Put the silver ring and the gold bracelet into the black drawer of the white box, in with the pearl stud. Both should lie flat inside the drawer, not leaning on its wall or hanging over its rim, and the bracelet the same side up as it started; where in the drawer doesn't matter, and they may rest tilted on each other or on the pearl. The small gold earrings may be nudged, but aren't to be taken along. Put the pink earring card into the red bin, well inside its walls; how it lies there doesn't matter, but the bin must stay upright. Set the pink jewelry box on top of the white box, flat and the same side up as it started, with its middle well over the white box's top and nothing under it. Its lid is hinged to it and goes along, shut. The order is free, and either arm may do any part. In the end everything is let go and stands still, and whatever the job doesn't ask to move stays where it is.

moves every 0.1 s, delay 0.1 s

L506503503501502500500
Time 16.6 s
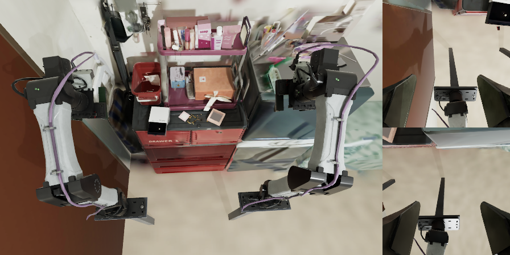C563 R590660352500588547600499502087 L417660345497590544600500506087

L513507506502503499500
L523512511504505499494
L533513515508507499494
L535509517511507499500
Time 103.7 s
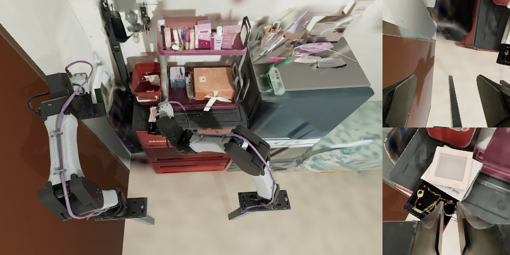C563 R469714369458541581589502545018 L406675359491577563599499515086

R491503491497499499490
R492503491497499499490
R492503492497499499490
R493503493497499499490
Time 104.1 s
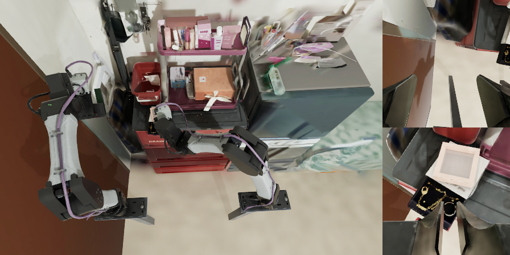C563 R468715368457541581589502546018 L406675359491577563599499515086

R494502493497499499490
R496501494497500499490
R496500495
R496500495
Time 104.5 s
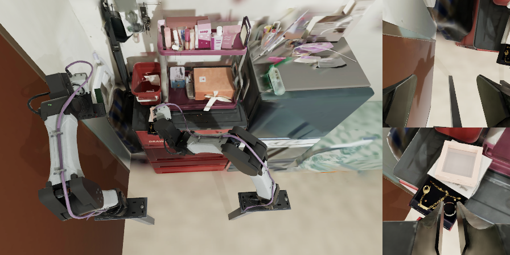C563 R467715367457542580589502546018 L406675359491577563599499515086

R496500495
R496501495
R496501495
R496501495
R496501495
R496500495
R497500495
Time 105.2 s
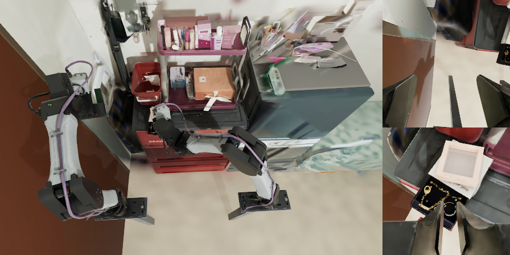C563 R466715367457542580589503546018 L406675359491577563599499515086

R500501497
R501502498
hold
hold
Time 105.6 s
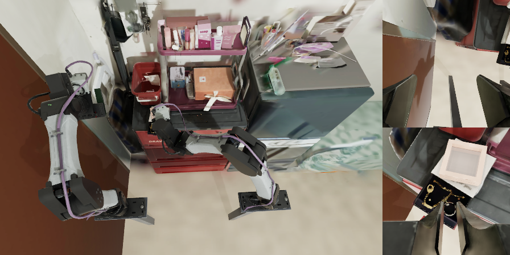C563 R466715366457543579589503546018 L406675359491577563599499515086

R501503499
R500505499499500498490
R500509499
R499512498499500497490
R499510498
R499508499499500498490
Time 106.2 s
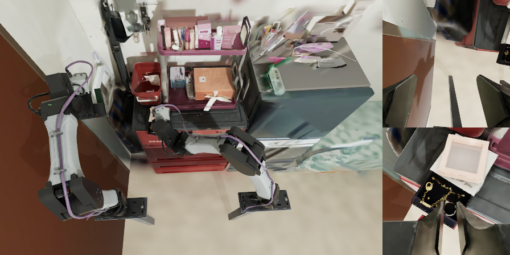C563 R466719366458545579588501547018 L406675359491577563599499515086

R499506500
R500504500499501498490
R500506500
R501507500
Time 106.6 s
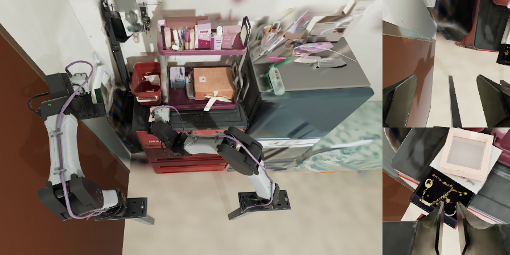C563 R466721366458546578588501547018 L406675359491577563599499515086

R501506500500501498490
R501506499
R501503500
hold
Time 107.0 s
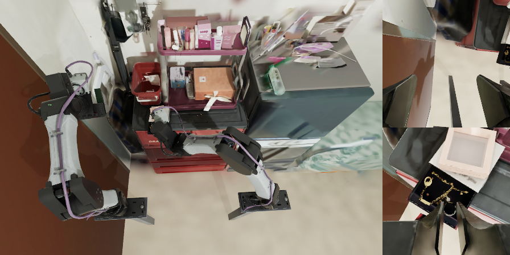C563 R466723365459547578588500547018 L406675359491577563599499515086

hold
R502499501
hold
R502499501
R502499501
R502499501
R502500501
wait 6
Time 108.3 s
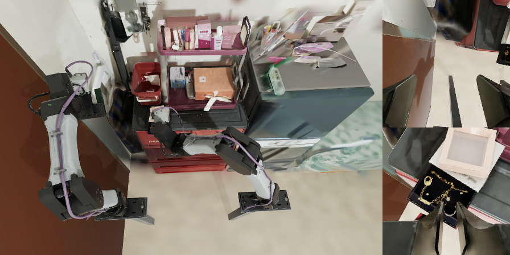C563 R466723365459547578589499546018 L406675359491577563599499515086

hold
hold
hold
R500500500499499500514
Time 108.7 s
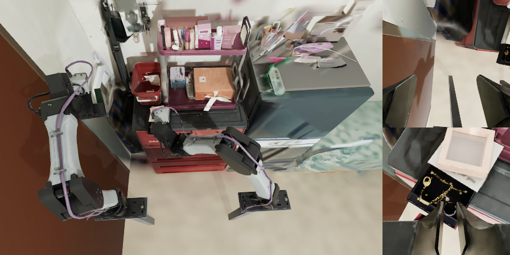C563 R466722365460547579589499546018 L406675359491577563599499515086

R500500500499499500511
R500500500499499500508
hold
hold
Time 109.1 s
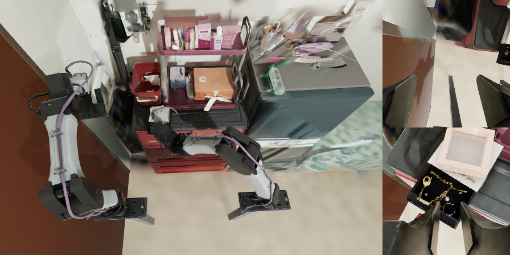C563 R466723365460547578589499546028 L406675359491577563599499515086

hold
hold
hold
hold
R498499499
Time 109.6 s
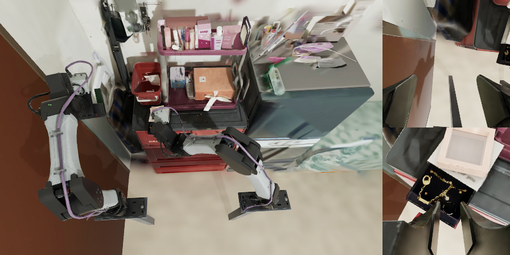C563 R466723365460548578589499546028 L406675359491577563599499515086

R498499499
R499498500
hold
R499498500
R499498500
R499498500
R499498500
R499498500
R500498501
R500498501
R499498500
R499498500
R499498500
R500498501
R499498500
R499498501
hold
R500498501
R499498500
R499498500
R499498500
R499493501501500501500
R499488501502500502500
R498475501503500505500
R498462502504500507500
R497449500505501510500
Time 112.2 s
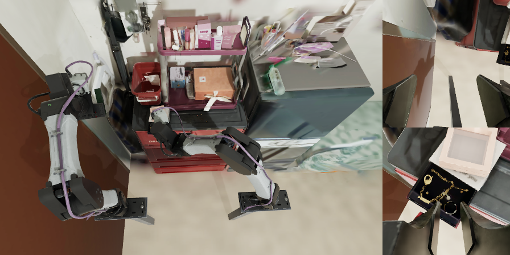C563 R466723365459548578588499547028 L406675359491577563599499515086

R497436498506501512500
R502430490507501514500
R506432481507501514500
R522449481503501508512
